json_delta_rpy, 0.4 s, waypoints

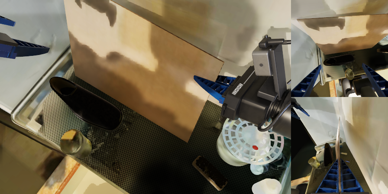R 475 -75 252, 9 95 -28, 96 -16 -24, 3. L 339 217 370, 53 -9 -84, -15 -99 1, 101. Camera 236 -130 659, 33 30 -90, 52 -85 -9

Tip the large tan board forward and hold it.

{"right": {"position": {"x": -51.5, "y": 2.1, "z": 6.9}, "rotation": {"roll": -0.5, "pitch": -11.4, "yaw": -0.3}, "grip": 0.00}}
